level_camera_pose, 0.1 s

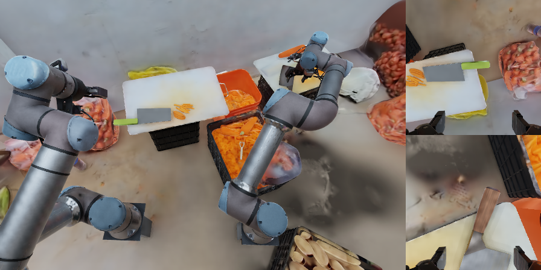R 564 999 920, -3 100 1, -100 -3 0, 88. L -403 635 510, 0 87 49, -100 0 1, 88. Camera 1441, 1 88 48, 100 -1 0
R641750480497600501400497500088 L399659378500587549400500501088

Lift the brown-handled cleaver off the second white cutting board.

R641750480497600501400497500085
